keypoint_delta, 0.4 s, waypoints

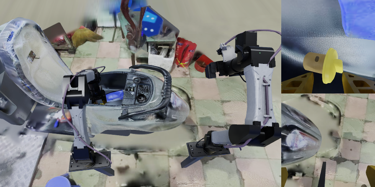R 346 605 469, -5 89 45, 99 0 13, 94. L -287 968 502, 7 96 -27, 97 0 25, 34. Camera 1563, -2 86 51, 100 2 0

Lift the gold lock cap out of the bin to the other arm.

L501506497497499498505499500
